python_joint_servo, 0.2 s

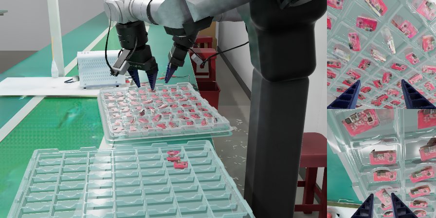R joints 15 -53 -3 -127 -39 73 107, 287 -386 57, 30 -7 -95, -8 99 -10, 25. L joints -78 14 -56 -60 79 85 -22, 358 -95 110, -15 -20 -97, 80 -60 0, 57. Camera 283 1198 464, 1 -95 -32, -100 -1 0
right.servo_j([0.262, -0.927, -0.056, -2.214, -0.676, 1.269, 1.874])
right.gripper.move(0.025)
left.servo_j([-1.370, 0.238, -0.985, -1.048, 1.379, 1.476, -0.380])
left.gripper.move(0.057)

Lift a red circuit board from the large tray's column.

right.servo_j([0.289, -0.883, -0.011, -2.164, -0.604, 1.187, 1.849])
right.gripper.move(0.021)
left.gripper.move(0.058)
